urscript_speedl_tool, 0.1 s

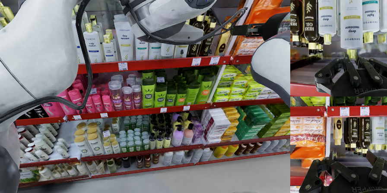R 338 171 523, -7 34 94, -100 0 -8, 88. L 99 132 614, 4 32 95, -100 -2 5, 21. Camera 982, 0 67 74, 100 0 0

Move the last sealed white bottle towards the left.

speedl(in_tool([0.000, 0.000, 0.000, 0.00, 0.00, 0.00]), a=5) # right
rq_move(1) # right
speedl(in_tool([-0.006, 0.002, 0.021, -0.03, 0.00, 0.02]), a=5) # left
rq_move(254) # left
